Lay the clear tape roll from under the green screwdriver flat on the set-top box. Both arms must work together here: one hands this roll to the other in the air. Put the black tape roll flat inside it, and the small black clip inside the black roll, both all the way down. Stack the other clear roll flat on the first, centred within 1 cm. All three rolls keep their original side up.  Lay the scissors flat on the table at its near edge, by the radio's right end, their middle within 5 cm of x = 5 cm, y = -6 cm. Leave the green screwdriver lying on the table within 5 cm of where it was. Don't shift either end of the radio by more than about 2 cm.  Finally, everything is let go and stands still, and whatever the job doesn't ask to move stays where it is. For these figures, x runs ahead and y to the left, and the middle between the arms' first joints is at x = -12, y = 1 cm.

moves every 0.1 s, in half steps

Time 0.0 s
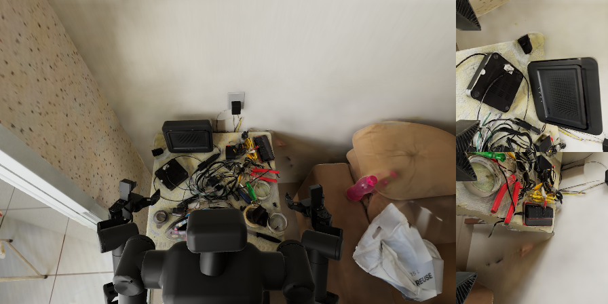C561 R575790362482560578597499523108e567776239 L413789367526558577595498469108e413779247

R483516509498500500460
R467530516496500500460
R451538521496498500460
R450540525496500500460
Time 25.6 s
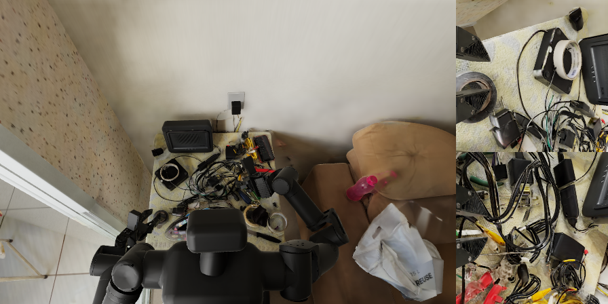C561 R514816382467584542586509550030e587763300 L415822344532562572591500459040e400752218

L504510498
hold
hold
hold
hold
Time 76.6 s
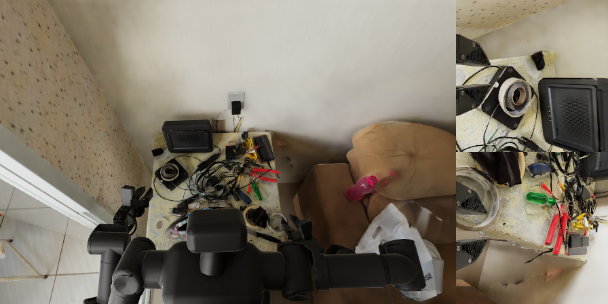C561 R566817337473560575594500534033e620708270 L408797364514559580599500483026e403768234

R499508508
R497508508
R497510508
R499510508
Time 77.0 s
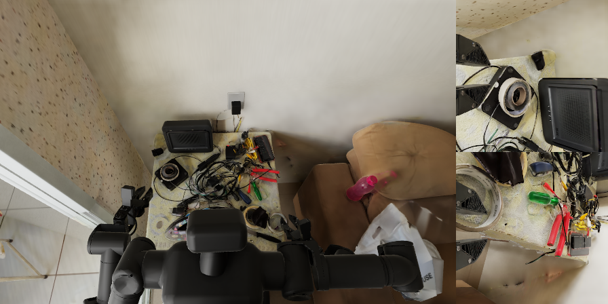C561 R566820338473560575594500534033e620711270 L408797364514559580599500483026e403768234

R499508508
R499508508
R499508508
R498504506
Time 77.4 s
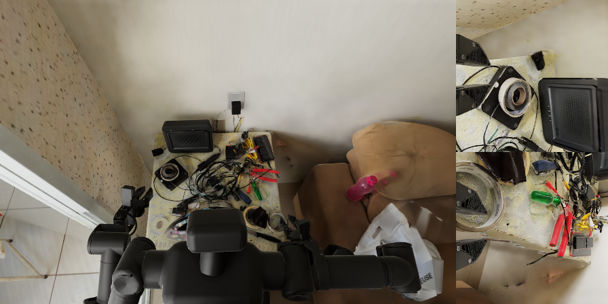C561 R565822338473560575594500534033e620713270 L408797364514559580599500483026e403768234

R500500506
R500498504
R500498504
R500498504
R500498504
R500498504
hold
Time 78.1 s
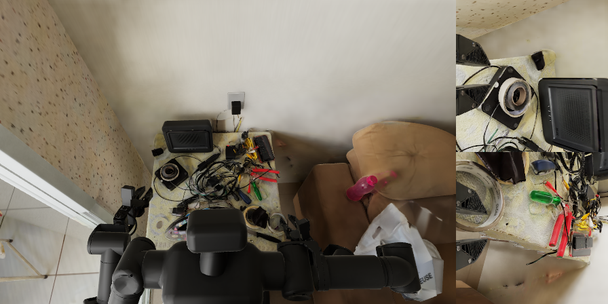C561 R565822338473560575594500534033e620713270 L408797364514559580599500483026e403768234

hold
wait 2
R500500500500500500466
R500500500500500500466
R500500500500500500477
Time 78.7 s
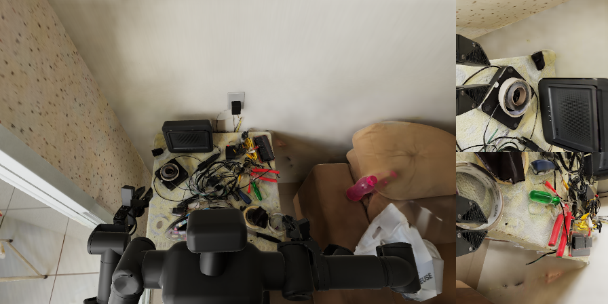C561 R565822339473560575594500534010e620713270 L408797364514559580599500483026e403768234

R500500500500500500491
R500500500500500500491
R500500500500500500491
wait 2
R502474502
R504448504
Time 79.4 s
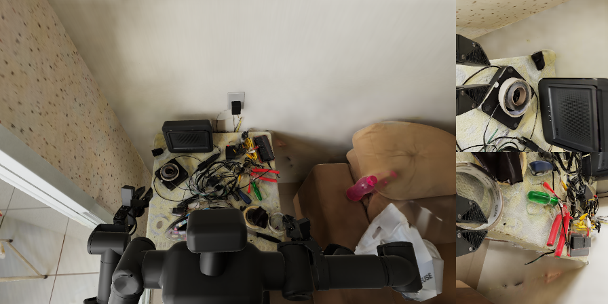C561 R565819339472560575594500534010e620710270 L408797364514559580599500483026e403768234

R503434510
R497432514
R480444529502494500491
R465460542502490500491
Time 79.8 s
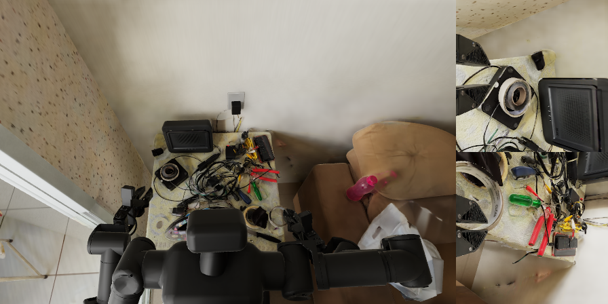C561 R563807343471560574593500536010e620700273 L408797364514559580599500483026e403768234

R453476551502490500491
R450484555502488500491
R446486556502488502491
R448486558502490502491
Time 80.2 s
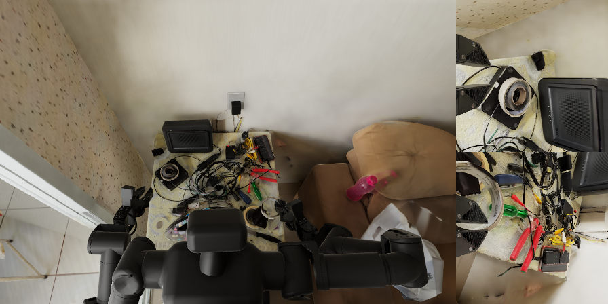C561 R554806353466561571590500544010e620703273 L408797364514559580599500483026e403768234

R446488556502490502491
R446488558502490502491
R446488556502490502491
R446486558504490500491
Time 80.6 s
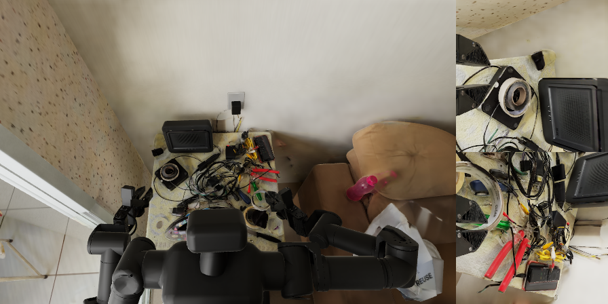C561 R543805363460561568586500551010e620714274 L408797364514559580599500483026e403768234

R445486554504490502491
R443486552502490502491
R441490548502492502491
R437486548504492502491
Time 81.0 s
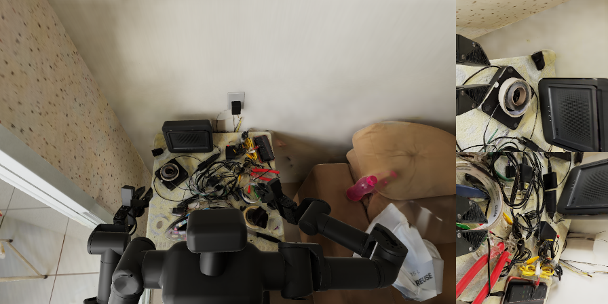C561 R532805372456561565583500556010e617729277 L408797364514559580599500483026e403768234

R437488544502490502491
R437486542502490502491
R435488540502492502491e460576533
R432490537502492502491e456572535
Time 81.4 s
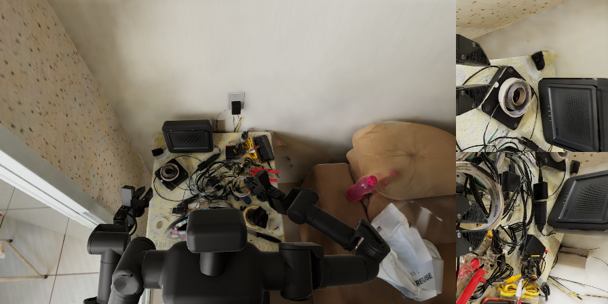C561 R519804379451561562578500562010e610744284 L408797364514559580599500483026e403768234

R432490533502494502491
R432490531502494502491
R428494527500492502491
R429496525500494500491
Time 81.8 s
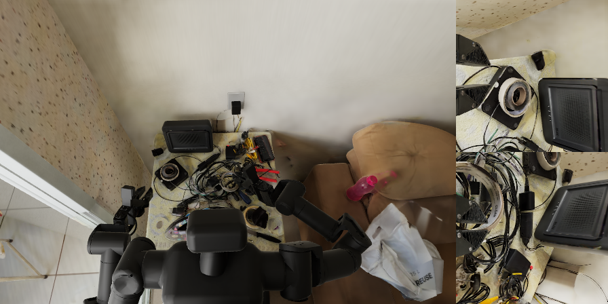C561 R505803385448560560576500565010e601754292 L408797364514559580599500483026e403768234

R429494523502494500491
R427494519502492502491
R429496517500494500491e442534536
R427498515500494500491e438534536
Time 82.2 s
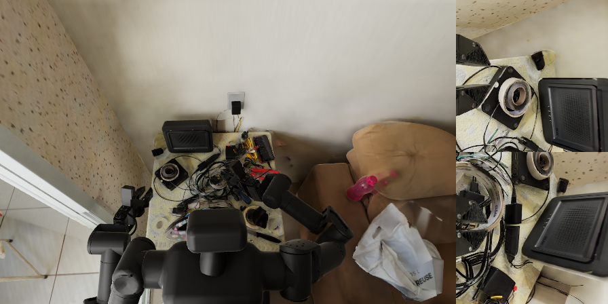C561 R491802389446560558573499569010e590760301 L408797364514559580599500483026e403768234

R425494515500494502491
R429496515
R427498515500494500491
R427498515500492500491
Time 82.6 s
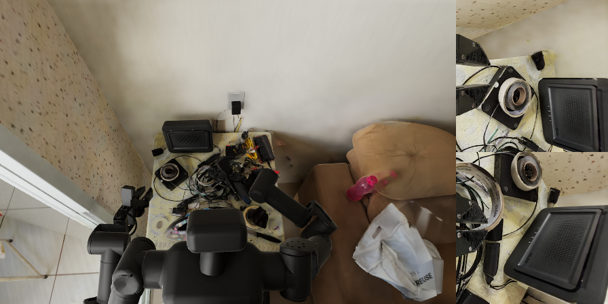C561 R477802393443560556570500571010e578764308 L408797364514559580599500483026e403768234

R429498515500494500491
R427498513500494500491e436512526
R427498513500494500491e435510524
R427498513500494502491
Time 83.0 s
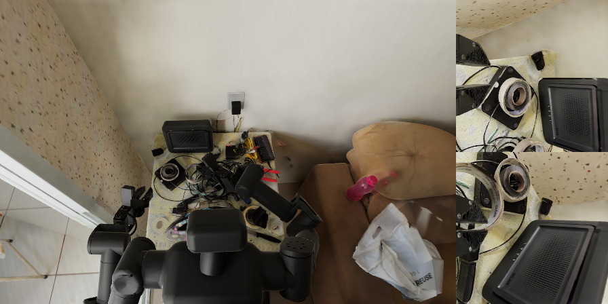C561 R462802396441560554568500574010e566765314 L408797364514559580599500483026e403768234

R429498515
R429500513500494500491
R427498513
R429498517
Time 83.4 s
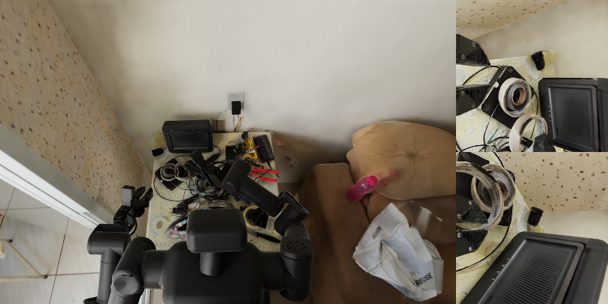C561 R448802399440560552565500576010e555764319 L408797364514559580599500483026e403768234

R454500507
R462502506
R463506510500498500491e473480522
R454502507e472476524
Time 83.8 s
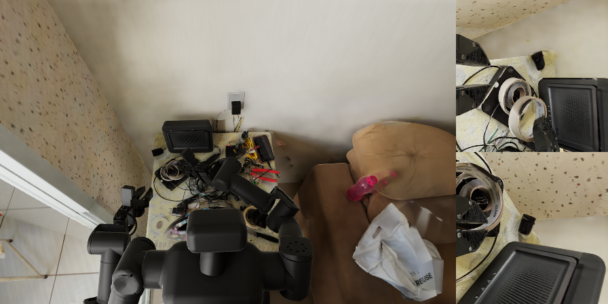C561 R439802401439560552565500576010e547762322 L408797364514559580599500483026e403768234

R476500508
R478500503
R478502503
R478502503
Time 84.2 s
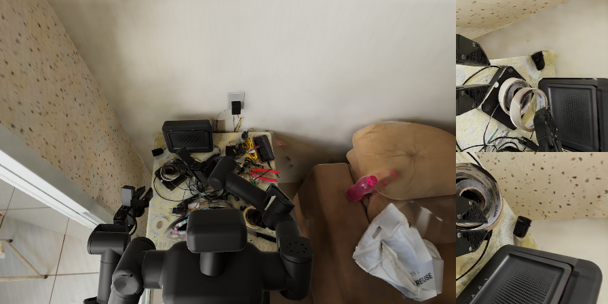C561 R435802402439560552565500576010e544760324 L408797364514559580599500483026e403768234

R482502503e491482517
R484502503e495480518
R490502507
R490502503
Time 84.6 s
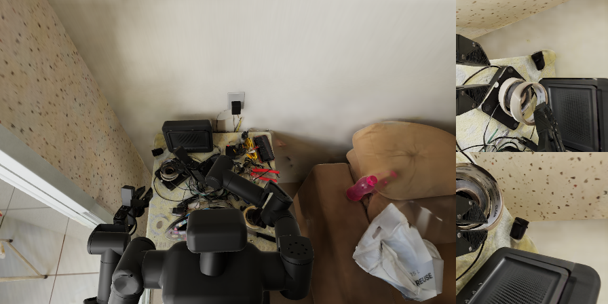C561 R432803403439560552565500576010e542757327 L408797364514559580599500483026e403768234

R486500499
R488500501
R494500500e501486510
Re505488510
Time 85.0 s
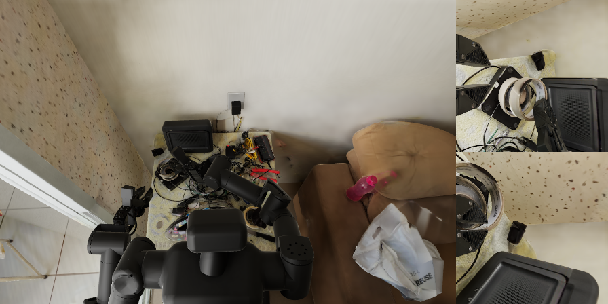C561 R430802403438560551564501577010e541756327 L408797364514559580599500483026e403768234

R504502504
hold
hold
hold
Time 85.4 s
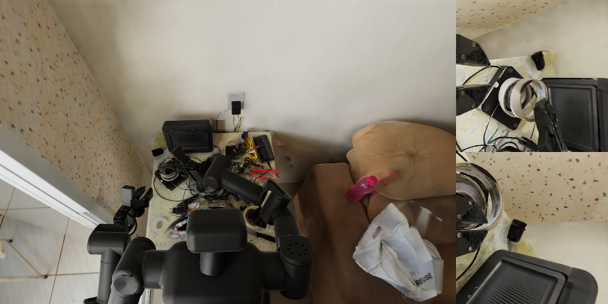C561 R431802403439560552564500577010e541756328 L408797364514559580599500483026e403768234

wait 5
R500504500
R500510500
R500512498
R500514498
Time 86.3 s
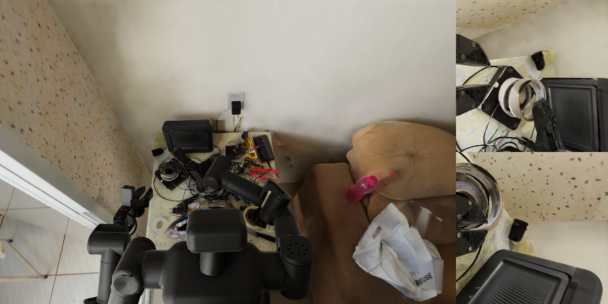C561 R431804403439560552564500576010e541756328 L408797364514559580599500483026e403768234

R500514498e504492506
R500514498e505488510
R504508502
R502506502
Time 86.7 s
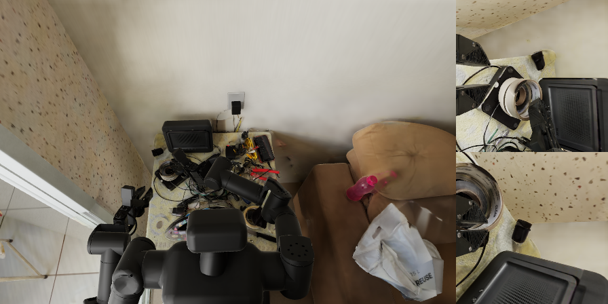C561 R431806403439560552564500577010e542755329 L408797364514559580599500483026e403768234

R500506500
R500506500
R498506498
R498508498
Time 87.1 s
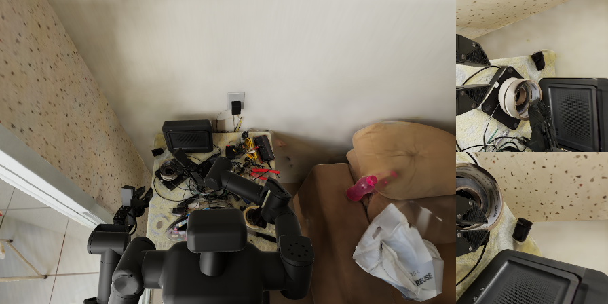C561 R431807403439560552565500576010e542754329 L408797364514559580599500483026e403768234

R498508496e501490508
R498508496e503488510
R504510502
R500500500
